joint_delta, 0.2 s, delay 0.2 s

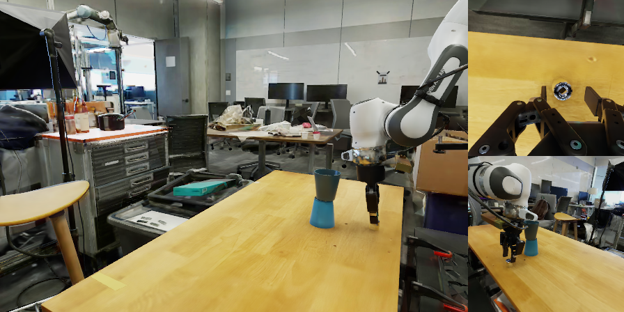R joints 75 -21 -101 -157 -45 144 10, 317 -113 39, -16 0 -99, -8 100 1, 56. Camera 249 816 400, 50 -84 -21, -86 -51 0

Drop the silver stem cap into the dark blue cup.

R538506449494470533513496
